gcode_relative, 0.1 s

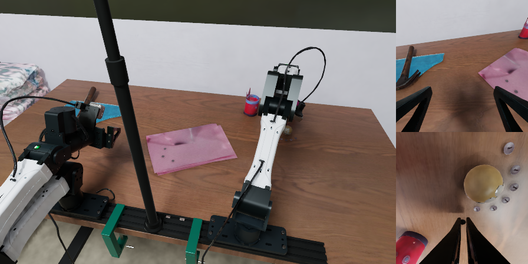R 515 -341 31, 9 0 -100, -99 -6 -9, 9. L 219 236 152, 93 -9 -35, -12 -99 -8, 91. Camera -356 -195 655, 76 16 -63, 20 -98 0

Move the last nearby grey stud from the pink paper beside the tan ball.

T1 G91 G1 X-0.4 Y0.1 Z-3.5 A0.0 B0.0 C0.0 S6.8
